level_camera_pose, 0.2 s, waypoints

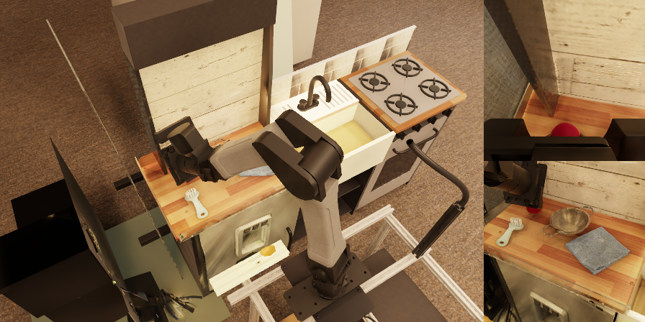R -158 832 602, -51 64 58, 76 2 65, 37. Camera 860, 0 79 61, 100 0 0
R460708401449564558576502565037

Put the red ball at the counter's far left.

R461709401450564559576500565032
